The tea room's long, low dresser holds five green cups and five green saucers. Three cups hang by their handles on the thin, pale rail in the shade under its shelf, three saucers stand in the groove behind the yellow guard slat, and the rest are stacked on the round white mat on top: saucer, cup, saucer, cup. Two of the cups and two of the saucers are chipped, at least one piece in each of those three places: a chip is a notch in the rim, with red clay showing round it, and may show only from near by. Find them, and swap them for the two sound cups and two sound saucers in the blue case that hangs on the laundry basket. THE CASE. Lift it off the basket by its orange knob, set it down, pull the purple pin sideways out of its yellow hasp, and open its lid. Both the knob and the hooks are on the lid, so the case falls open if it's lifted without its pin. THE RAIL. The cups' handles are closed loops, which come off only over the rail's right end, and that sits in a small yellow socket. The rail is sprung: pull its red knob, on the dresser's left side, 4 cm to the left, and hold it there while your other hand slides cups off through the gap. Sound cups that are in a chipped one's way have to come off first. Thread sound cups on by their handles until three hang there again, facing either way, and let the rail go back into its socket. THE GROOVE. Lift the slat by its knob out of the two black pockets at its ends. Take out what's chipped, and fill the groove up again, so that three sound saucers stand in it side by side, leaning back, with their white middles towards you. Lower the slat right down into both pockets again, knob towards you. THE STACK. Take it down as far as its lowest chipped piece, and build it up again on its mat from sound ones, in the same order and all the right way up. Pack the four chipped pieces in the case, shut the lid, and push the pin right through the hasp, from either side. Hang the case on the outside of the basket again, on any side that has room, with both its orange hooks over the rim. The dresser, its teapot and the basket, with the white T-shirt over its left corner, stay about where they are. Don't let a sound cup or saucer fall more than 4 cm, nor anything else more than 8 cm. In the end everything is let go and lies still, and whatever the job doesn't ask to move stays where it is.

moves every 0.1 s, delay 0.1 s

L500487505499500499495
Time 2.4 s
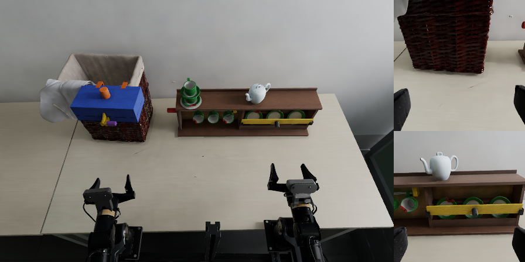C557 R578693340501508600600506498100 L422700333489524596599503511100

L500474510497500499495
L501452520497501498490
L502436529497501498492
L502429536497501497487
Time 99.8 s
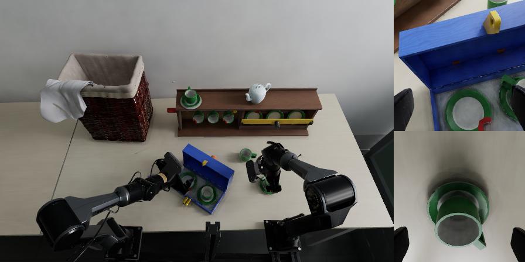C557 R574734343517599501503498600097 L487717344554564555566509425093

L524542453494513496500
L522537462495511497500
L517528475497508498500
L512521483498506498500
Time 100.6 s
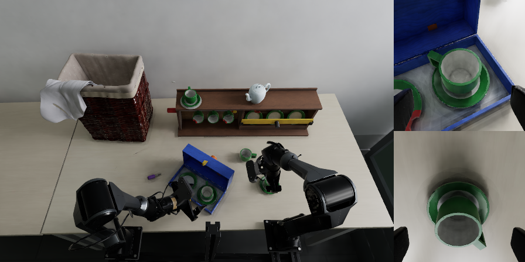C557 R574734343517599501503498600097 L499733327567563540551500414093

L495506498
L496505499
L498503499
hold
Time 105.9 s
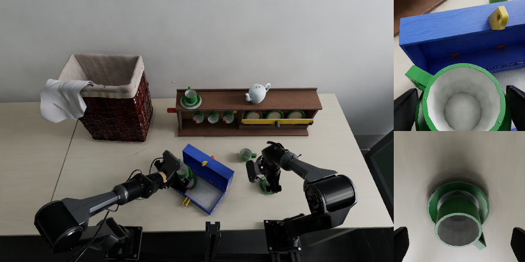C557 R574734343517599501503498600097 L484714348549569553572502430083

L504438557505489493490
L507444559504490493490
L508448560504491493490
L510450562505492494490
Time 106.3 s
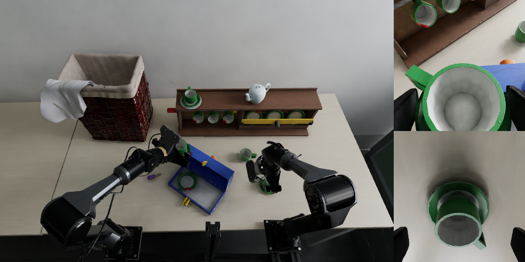C557 R573734343517599501503498600097 L483700366544568559579502439083

L511450562505492494490
L512451563505492494490
L511452563505492494490
L511455563505492494490
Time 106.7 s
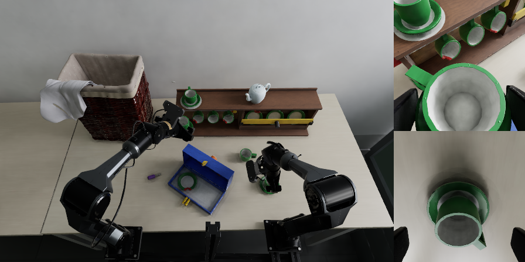C557 R573734343517599501503498600097 L486690387540568561583502444083

L511456564506492494490
L511460565506491494490
L511464565506491494490
L510473558506491494490
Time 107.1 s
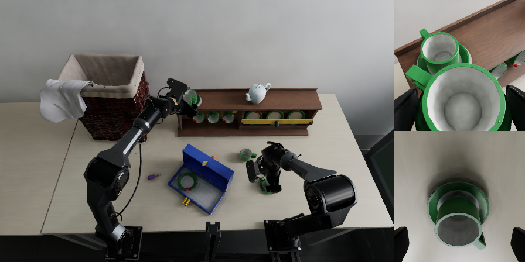C557 R573734343517599501503498600097 L489685409536568564587502450083

L509479551506491494490
L508482537506493494490
L507482526505494494490
L505477514506496494490
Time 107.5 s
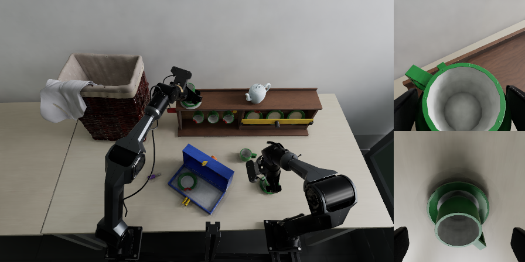C557 R573734343517599501503498600097 L491687425531568567590502456083

L504474507506497494490
L503474503506498495490
L503474502506498495490
L503474502506498495490
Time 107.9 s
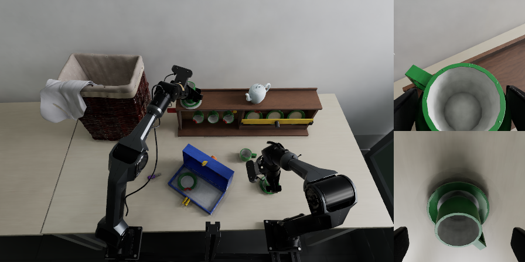C557 R573734343517599501503498600097 L491688426530568567591502458083

L503474502506498495490
L503475502506498495490
L503479501505499496490
L504483500504500497490
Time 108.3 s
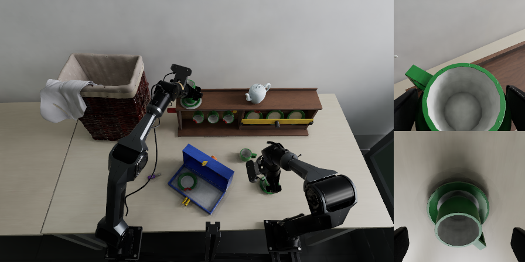C557 R573734343517599501503498600097 L491685427530566569592500460083

L503490500503501498490
L502496500
hold
L501504499
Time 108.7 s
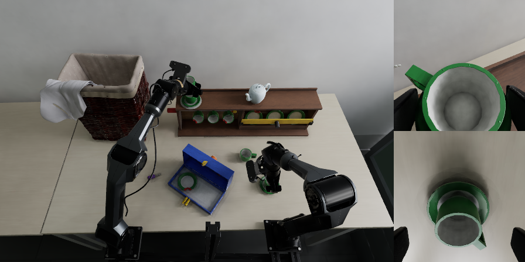C557 R573734343517599501503498600097 L491680428531562572592500460083

L501504499
L500504499
L501502499
hold
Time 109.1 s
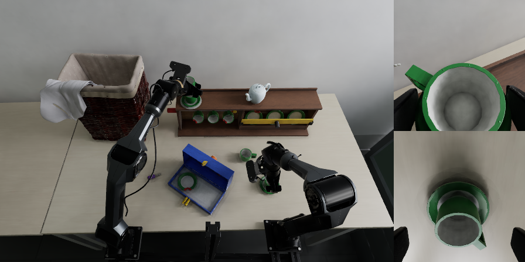C557 R573734343517599501503498600097 L491681428531563571592500460083

hold
hold
L501505500
L503510499
L503513499
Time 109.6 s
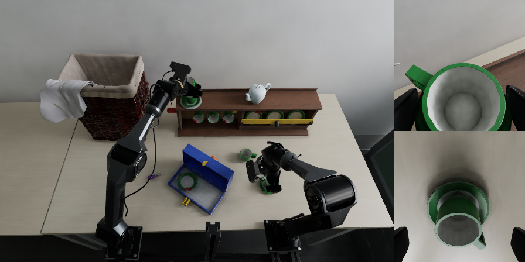C557 R573734343517599501503498600097 L491682427532563571591500460083

L502512500
L502509500
L502507500
L502503499
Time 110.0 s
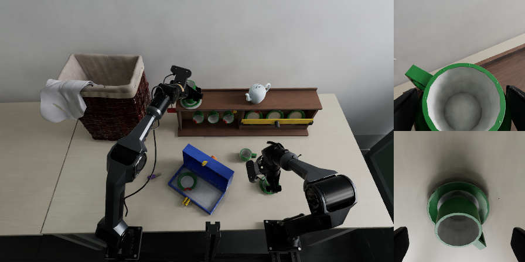C557 R573734343517599501503498600097 L491687427531563571591500459083

hold
hold
hold
hold
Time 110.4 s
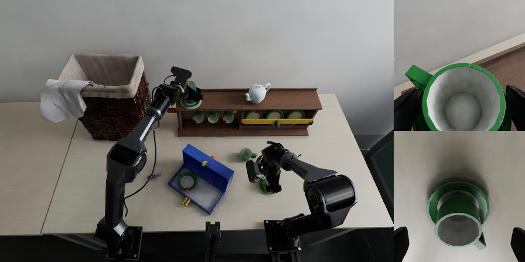C557 R573734343517599501503498600097 L492687427532563571591500459083

hold
hold
hold
hold
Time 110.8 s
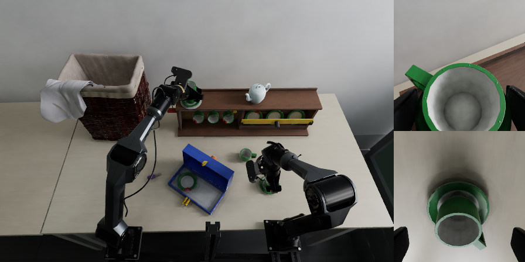C557 R573734343517599501503498600097 L492687427532563571591499459083

R500491506505506503495 L499500501500500501515
R500483511510512506495 L499500501500500501515
R501475522517521511489 L495493492500500500510
R503472530523528514492 L492487484
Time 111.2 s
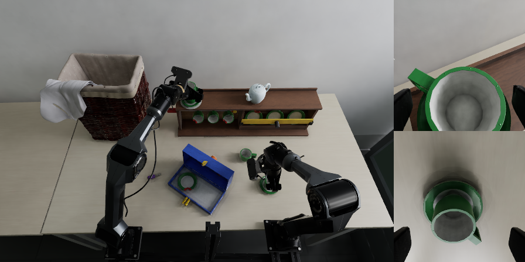C557 R573730345513599506510493599091 L492687427532563571591500460096

R505477537526530515488 L489482477
R506483543528530515491 L487480475
R509490545529530515488 L489486479
R511495544529530516492 L491492484
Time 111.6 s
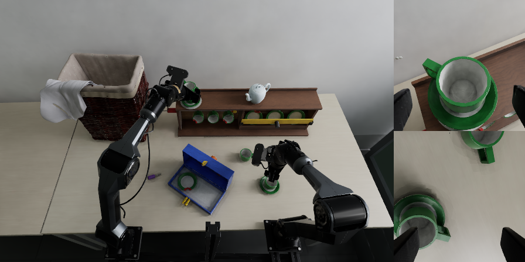C557 R575724356503595531543471586075 L489679420532561572591500459097

R514498543528529517488 L494500491
R515499543528528518491 L496505496497500502500
R517501543528527520487 L498508498497500502500
R517502542527525522491 L498509499497500502500
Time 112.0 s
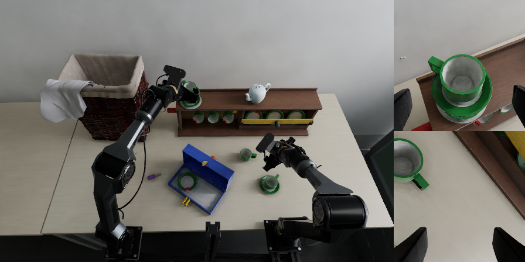C557 R578723370501581558573460555059 L487676417532561573591500459097

R519501540527522523485 L498508499
R518500538527520525489 L498507499
R518499535526517525495 L498507500
R518498534526516526500 L499506500
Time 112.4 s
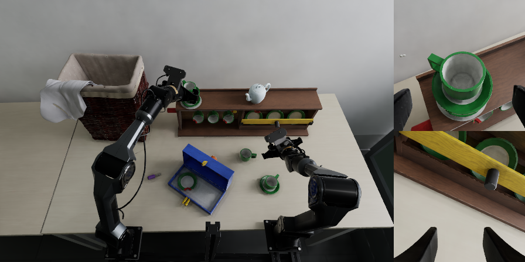C557 R584724384501562579593470522042 L487676417532562572591500460097

R516498529524513524500 L499504501
R513498524521511522500 L500503501
R509499516516507516500 L500502500
R507499511512505512500
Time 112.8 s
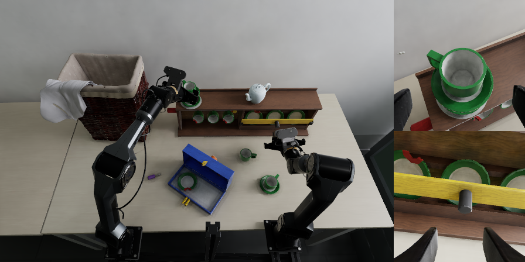C557 R589724394501541591600493502042 L487677416531563571591500460097

R504498507508503507500
R502498504504502504500
R502498502503501502500
R502498502
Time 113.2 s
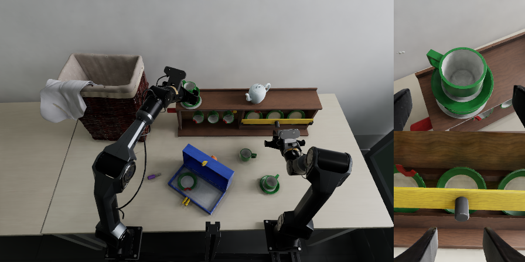C557 R590725396501535594600500499042 L487677416531563571591500460097

R502498502
R502499501
R501499501
hold
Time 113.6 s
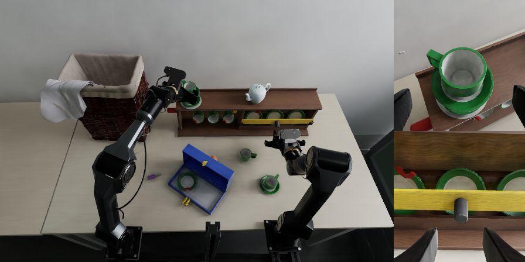C557 R590724396502534594600501498042 L487677416531563571591500460097

hold
hold
hold
R500503509501500500500
R499506517503500500500
